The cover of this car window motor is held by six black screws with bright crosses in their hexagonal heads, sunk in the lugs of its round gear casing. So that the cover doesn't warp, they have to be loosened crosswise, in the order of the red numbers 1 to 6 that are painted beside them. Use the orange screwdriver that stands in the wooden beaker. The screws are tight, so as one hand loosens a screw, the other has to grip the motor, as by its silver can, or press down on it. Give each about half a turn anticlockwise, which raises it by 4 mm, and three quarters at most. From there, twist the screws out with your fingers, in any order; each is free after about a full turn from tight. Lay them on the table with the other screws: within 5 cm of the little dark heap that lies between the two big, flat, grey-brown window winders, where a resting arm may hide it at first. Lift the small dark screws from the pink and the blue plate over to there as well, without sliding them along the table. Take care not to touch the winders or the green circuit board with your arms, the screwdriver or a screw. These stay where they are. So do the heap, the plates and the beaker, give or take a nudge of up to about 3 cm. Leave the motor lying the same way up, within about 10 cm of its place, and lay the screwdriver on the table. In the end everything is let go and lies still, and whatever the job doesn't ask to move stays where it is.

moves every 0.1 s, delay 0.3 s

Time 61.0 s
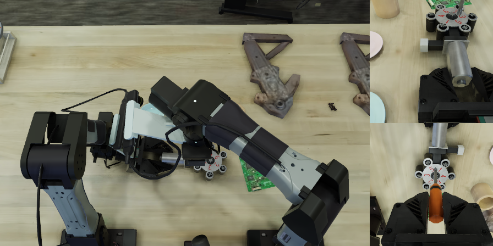C568 R508684307503600502509497600020 L490716310595529492492499400029

R496506496497570499490
R496506495497560499490
R496507495497543499490
R497507495497529499490
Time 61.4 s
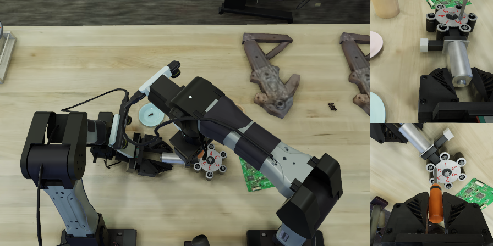C568 R508686307504600499576497565020 L490716310595529492492499400029

R498507496496517499490
R498506497497510499490
R497506497497506500490
R498505497497504499490
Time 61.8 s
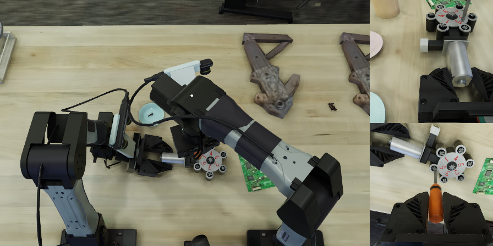C568 R507687306503600497596498529020 L490716310595529492492499400029

R498505498497503499490
R498505498497502499490
R498505499
R499503499
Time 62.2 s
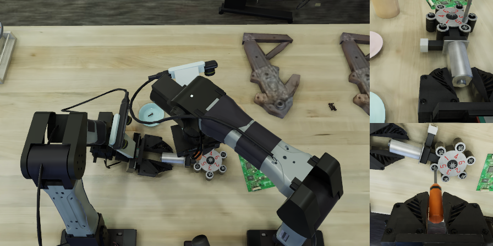C568 R507687306503600497597498524020 L490716310595529492492499400029

hold
hold
R500498500
R500498501
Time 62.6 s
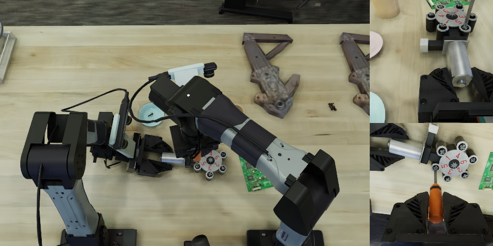C568 R507689305504600494597497522020 L490716310595529492492499400029

hold
hold
hold
hold
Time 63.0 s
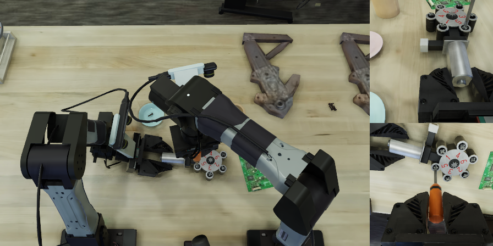C568 R507688305504600494597497522020 L490716310595529492492499400029

hold
R501501500
hold
R501501499
R501502499
R501502499
R502502499
R502503499
R502503498
R501502499
R500501500
hold
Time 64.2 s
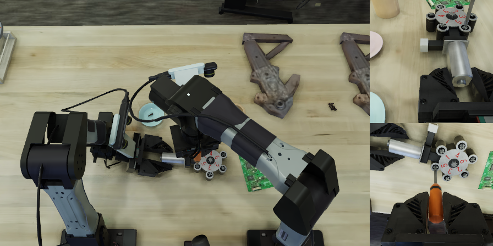C568 R507689305505600494598497522020 L490716310595529492492499400029

hold
R499498501
R499498501
R499498501
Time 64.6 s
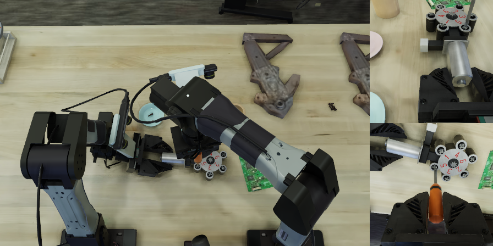C568 R507690305505600493597497522020 L490716310595529492492499400029

R499498501
R499498501
R500498500
R501498499
R501498499
hold
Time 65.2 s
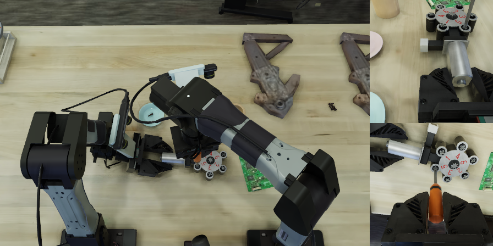C568 R507690305504600494598497522020 L490716310595529492492499400029

hold
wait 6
R501500500
hold
hold
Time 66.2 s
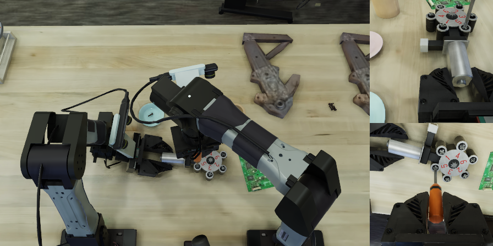C568 R507689305504600494598498522020 L490716310595529492492499400029

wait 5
R500501500
hold
hold
R500502500
R500502500
R500503500
R500503500
R499503501
R499502501
R499502501
R499502501
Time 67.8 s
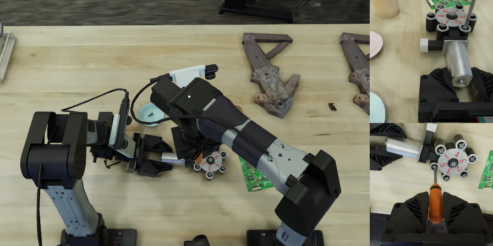C568 R508690304505600494598497522020 L490716310595529492492499400029

R499502501
R499502501
R499502501
R499502501
R499502501
R500502501
R500502501
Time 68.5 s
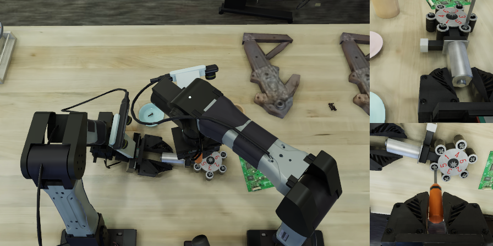C568 R508690304504600494597497522020 L490716310595529492492499400029

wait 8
R500498500
R500495500
R500490500
R500485500
R499485501
R500486500
R502490498
R503492497
R502492497
R502492497
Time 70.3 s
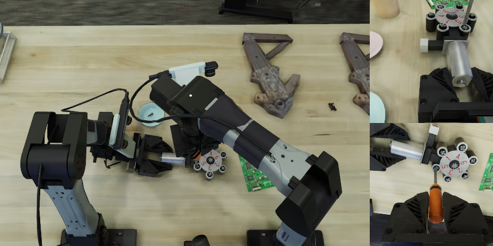C568 R507688306503600496598498522020 L490716310595529492492499400029

R502493498
R502496497
R502499498
hold
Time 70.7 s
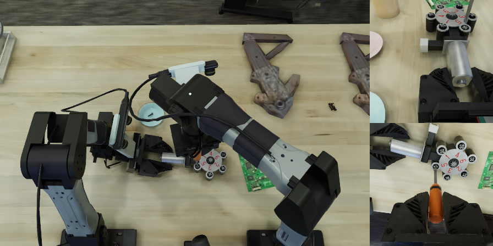C568 R507686305503600495598498522020 L490716310595529492492499400029

hold
hold
hold
hold
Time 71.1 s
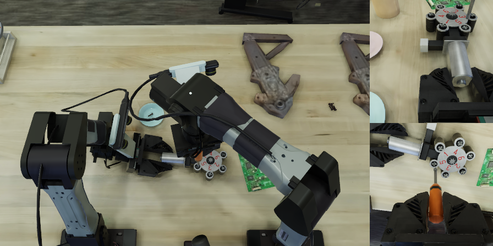C568 R508686305504600494597497522020 L490716310595529492492499400029

R499499504
R499499508
R499500508
R500501505
R500504501
R499505500
R499506499
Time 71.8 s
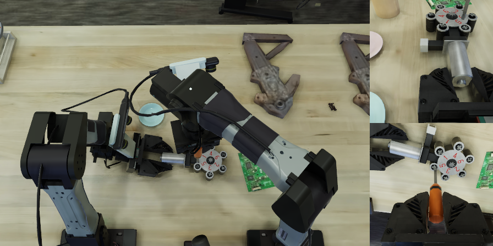C568 R507686307504600494598497521020 L490716310595529492492499400029

R499508498
R499508498
R499507497
R498505497
R499506497
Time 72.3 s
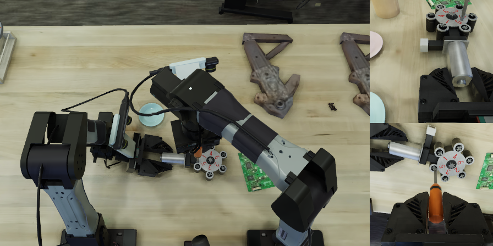C568 R507687307504600494598497522020 L490716310595529492492499400029

R499505497
R499504497
R499503498
R499503498
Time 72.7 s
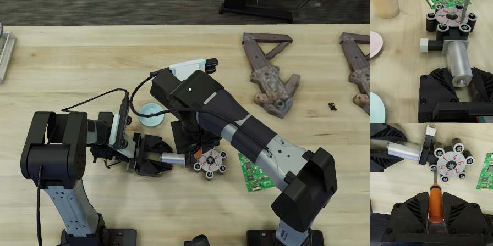C568 R507688307504600494598497522020 L490716310595529492492499400029

R500503498
R499501498
R499499498
R499498499
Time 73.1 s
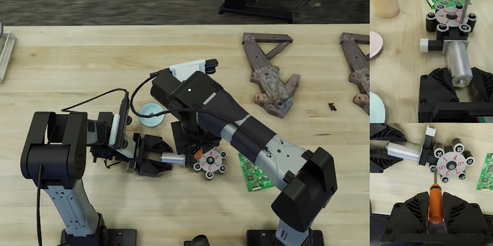C568 R508688307505600494598497522020 L490716310595529492492499400029

R499498499
R499497499
R499496499
R500497499
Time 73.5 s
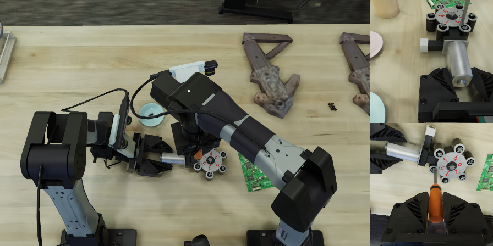C568 R508689307505600493598497522020 L490716310595529492492499400029

R500497500
R500499500
hold
hold
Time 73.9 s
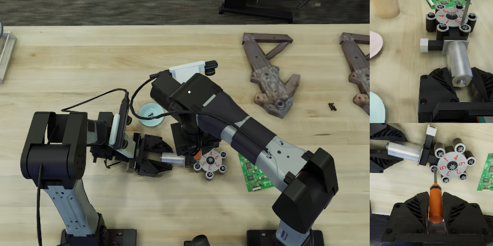C568 R507689306504600494598497522020 L490716310595529492492499400029

hold
R500500499
hold
R500501498
R500501498
R500501498
R501501498
R501501498
R501501497
R500500498
R499500498500499501490
hold
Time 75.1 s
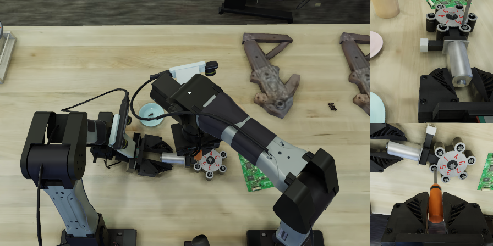C568 R507689306504600494598497522020 L490716310595529492492499400029

hold
R498500499
R498500499
R499501499
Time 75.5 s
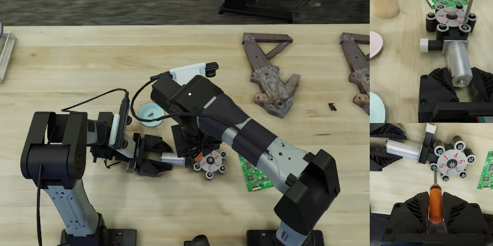C568 R508689305505600494598497522020 L490716310595529492492499400029

R499501499
hold
hold
hold
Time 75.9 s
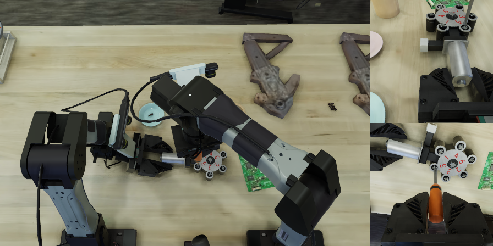C568 R508689305504600494598497522020 L490716310595529492492499400029

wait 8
R500501500
hold
R500501499
R500501500
hold
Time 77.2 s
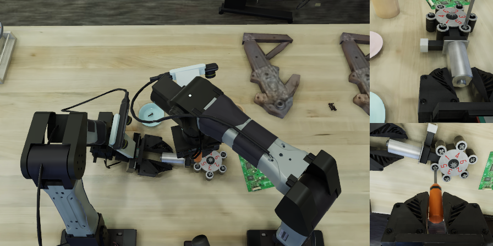C568 R507689305504600494598498522020 L490716310595529492492499400029

R500501500
R500501500
R500502500
hold
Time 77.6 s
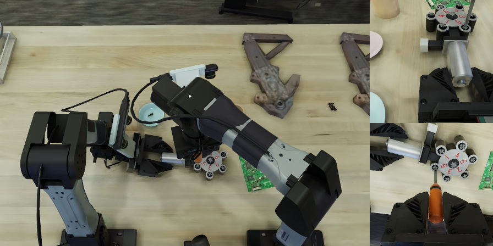C568 R507690305504600494597498522020 L490716310595529492492499400029

hold
hold
R500501500
R500502500
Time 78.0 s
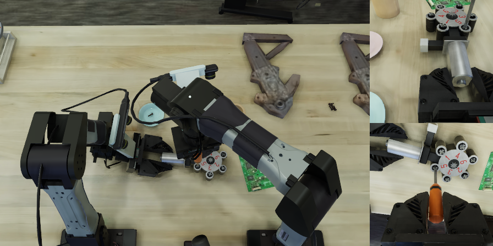C568 R507690305504600494597498522020 L490716310595529492492499400029

hold
hold
hold
hold
hold
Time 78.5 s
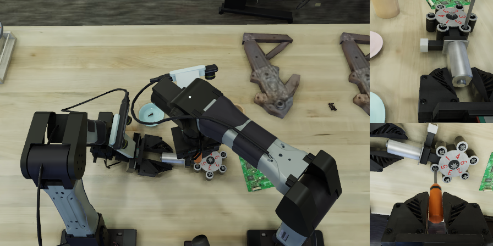C568 R507690305504600494597498522020 L490716310595529492492499400029

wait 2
R500501500
hold
R500502500500498500490
R500502500500496500490
R500501499500483501490
R500500499500471501490
R500500499499452501490
R500499499499438502490
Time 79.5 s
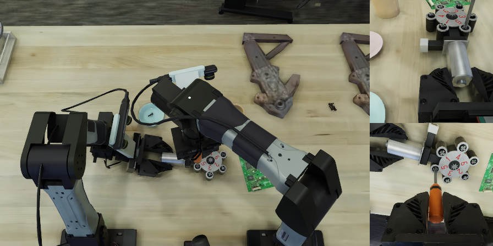C568 R507691305504600494597498525020 L490716310595529492492499400029

R500499499499427502490
R500499499499420502490
R500499498499417502490
R500499499499415502490
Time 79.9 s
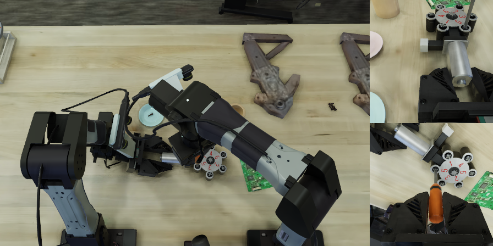C568 R507691305504600495579500562020 L490716310595529492492499400029

R501499499499415501490
R501499499499414501490
R501499500499415500490
R501499499500416500490
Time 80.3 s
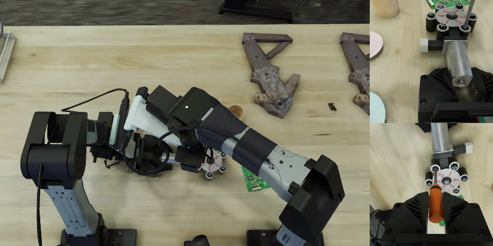C568 R507691304504600499514501599020 L490716310595529492492499400029

R501499499500421500490
R501499499500427500490
R501499500500441500490
R501500500500454499490
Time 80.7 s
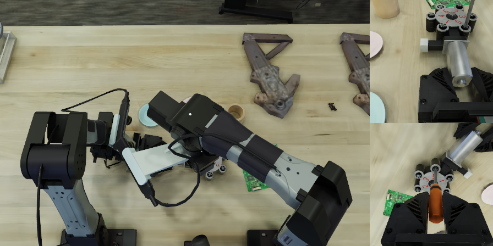C568 R507690303503600502438501579020 L490716310595529492492499400029

R501501500499470499490
R501500500499482499490
R501495500499491499490
R501489500499495500490
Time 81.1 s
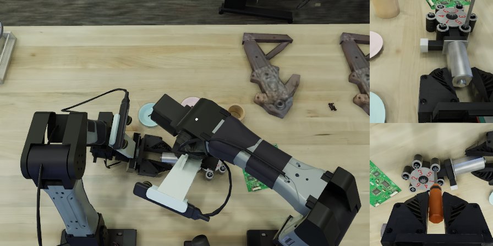C568 R508690303501600503406500534020 L490716310595529492492499400029

R501484500
R501481500499500500490
R507486502499511499490
R513492503498521498490
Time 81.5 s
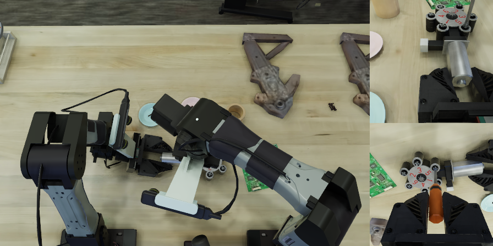C568 R507689303501600504403500523020 L490716310595529492492499400029

R523497507497541498490
R529497512497557499490
R533497516498570499490
R534497515498576500490
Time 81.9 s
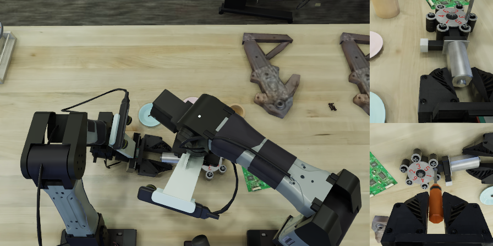C568 R508685304500600504405499531020 L490716310595529492492499400029

R531497513499580500490
R529497512499581500490
R522497508499582500490
R516497506499582500490
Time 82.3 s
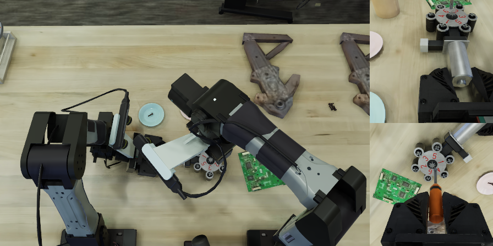C568 R517685310502600502443499582020 L490716310595529492492499400029

R509499503499583501490
R504502502498584501490
R501506500498585501490
R500508500497585501490
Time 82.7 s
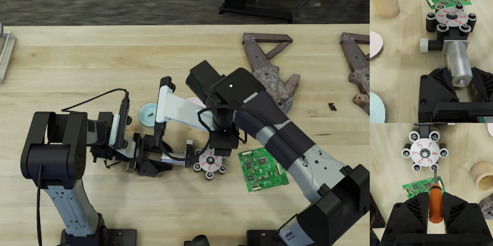C568 R524685313503600501517498599020 L490716310595529492492499400029

R500510500497585501490
R501511500497585501490
R501510500497580501490
R500507502499574501490
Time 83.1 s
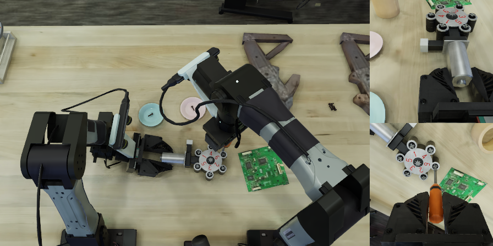C568 R525685313502600500582499557020 L490716310595529492492499400029

R500504503500560501490
R500502503501547501490
R500500504501531501490
R501500504500519501490
